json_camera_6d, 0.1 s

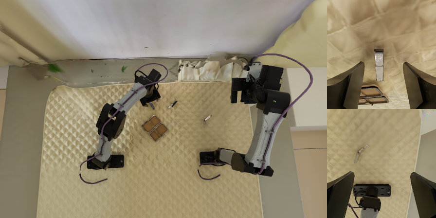R 339 -57 827, -1 -26 97, 100 -4 0, 87. L -71 -41 1127, 0 17 99, 89 -45 8, 59. Camera 1111, 0 -19 -98
{"right": {"position": [0.339, -0.057, 0.827], "rotation": [-0.039, -0.964, -0.262, 0.999, -0.040, -0.003], "gripper": 0.087}, "left": {"position": [-0.071, -0.041, 1.127], "rotation": [-0.453, -0.879, 0.151, 0.892, -0.446, 0.080], "gripper": 0.059}}

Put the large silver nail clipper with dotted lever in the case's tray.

{"right": {"position": [0.339, -0.056, 0.827], "rotation": [-0.039, -0.964, -0.262, 0.999, -0.040, -0.003], "gripper": 0.087}, "left": {"position": [-0.074, -0.038, 1.130], "rotation": [-0.468, -0.867, 0.171, 0.884, -0.458, 0.098], "gripper": 0.020}}
